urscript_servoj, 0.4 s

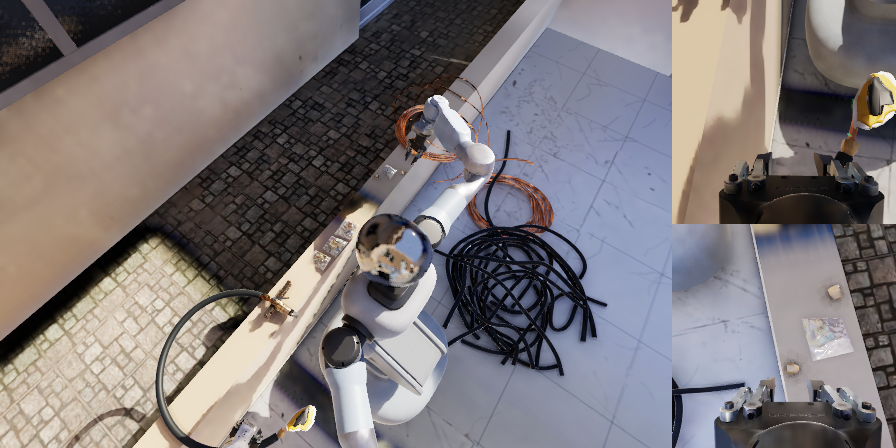R joints -138 3 99 56 18 27 -87, 275 -700 81, 5 25 -97, 98 -21 0, 35. L joints 156 -47 -114 -112 -12 -21 74, 112 535 96, 16 -22 -96, -98 -13 -13, 47. Camera -61 317 1385, 28 -37 -89, -80 -61 0
servoj([-2.4125, 0.0542, 1.7351, 0.9751, 0.3203, 0.4691, -1.5182]) # right
rq_move(169) # right
servoj([2.7265, -0.8241, -1.9980, -1.9516, -0.2010, -0.3691, 1.2847]) # left
rq_move(139) # left

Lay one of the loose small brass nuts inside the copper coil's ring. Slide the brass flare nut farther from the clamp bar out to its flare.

servoj([-2.4125, 0.0561, 1.7351, 0.9785, 0.3176, 0.4692, -1.5148]) # right
rq_move(170) # right
servoj([2.7269, -0.8972, -1.9228, -2.0978, 0.0595, -0.4400, 1.2425]) # left
rq_move(142) # left
